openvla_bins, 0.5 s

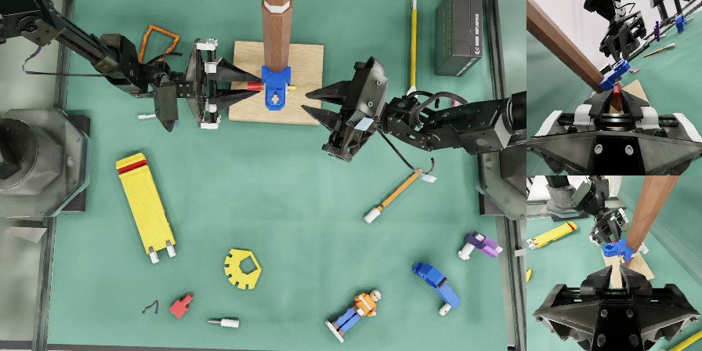R 78 -123 709, -79 -29 54, 37 -93 5, 16. L -20 -158 745, 100 4 -5, -1 88 47, 12. Camera 795, -3 -17 -98

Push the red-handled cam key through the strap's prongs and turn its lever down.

128 128 128 128 128 128 52 128 128 128 68 125 130 0
